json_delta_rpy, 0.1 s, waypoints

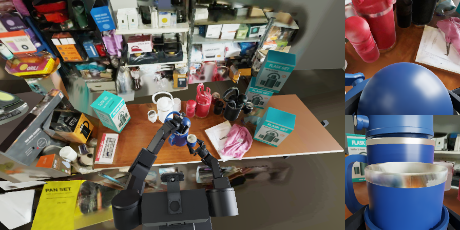R 492 -153 125, 76 61 23, 63 -78 -1, 75. L 566 -107 273, 50 -65 -56, -80 -61 -1, 80. Camera -149 -5 1415, 57 -1 -82, -7 -100 -3

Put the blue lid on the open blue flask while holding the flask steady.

{"right": {"position": {"x": -0.4, "y": -0.6, "z": -0.2}, "rotation": {"roll": 0.0, "pitch": 0.1, "yaw": -0.2}, "grip": 0.55}, "left": {"position": {"x": -1.1, "y": 0.0, "z": -10.9}, "rotation": {"roll": 1.1, "pitch": 0.9, "yaw": 0.2}, "grip": 0.60}}
